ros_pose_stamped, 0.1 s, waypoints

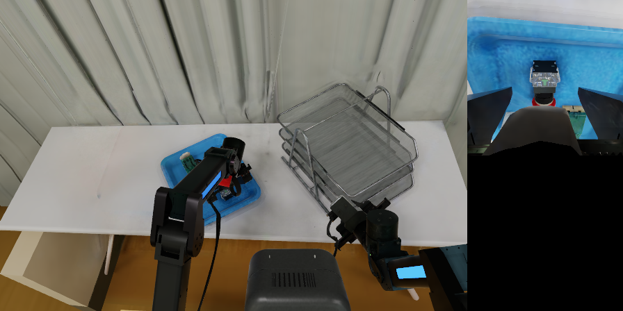R 431 -154 115, 83 24 -50, -51 70 -50, 37. L 519 202 60, 25 20 -95, -60 80 1, 78. Camera -6 1 956, 58 17 -80, 10 -99 -14
right_pose: {position: {x: 0.4308, y: -0.1538, z: 0.1146}, orientation: {x: -0.378, y: 0.779, z: -0.083, w: 0.493}}
right_gripper: {position: 0.0366}
left_pose: {position: {x: 0.5191, y: 0.2020, z: 0.0595}, orientation: {x: -0.309, y: 0.936, z: 0.058, w: 0.155}}
left_gripper: {position: 0.0782}

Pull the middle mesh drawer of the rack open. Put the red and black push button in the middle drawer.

right_pose: {position: {x: 0.4412, y: -0.1494, z: 0.1135}, orientation: {x: -0.373, y: 0.781, z: -0.086, w: 0.494}}
right_gripper: {position: 0.0303}
left_pose: {position: {x: 0.5245, y: 0.2055, z: 0.0375}, orientation: {x: -0.307, y: 0.937, z: 0.057, w: 0.156}}
left_gripper: {position: 0.0774}
